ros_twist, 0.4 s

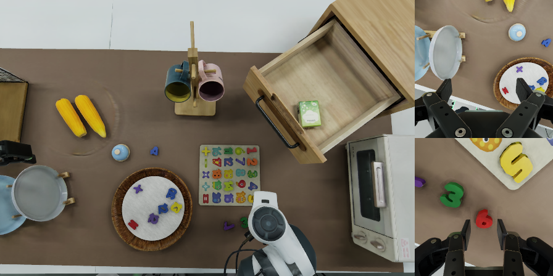R 300 -207 36, -22 -18 -96, 65 -76 -1, 41. L 489 418 355, -10 1 -100, 35 -94 -4, 87. Camera 481 -15 859, 15 0 -99, 1 -100 0

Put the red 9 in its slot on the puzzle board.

right_twist: {linear: {x: 0.000, y: -0.001, z: -0.020}, angular: {x: 0.00, y: 0.00, z: 0.01}}
right_gripper: {position: 0.040}
left_twist: {linear: {x: 0.000, y: 0.000, z: 0.000}, angular: {x: 0.00, y: 0.00, z: 0.00}}
left_gripper: {position: 0.088}
